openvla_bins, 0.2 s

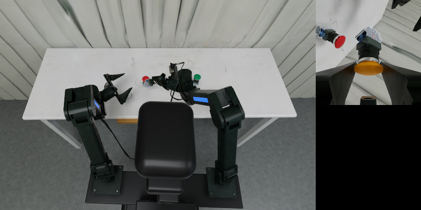R -10 -132 981, -79 -32 52, -48 -21 -85, 40. L -157 -117 955, 77 -56 31, 36 78 50, 83. Camera 974, 2 -48 -88

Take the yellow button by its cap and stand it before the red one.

123 130 132 132 140 116 0 105 126 125 129 122 118 255
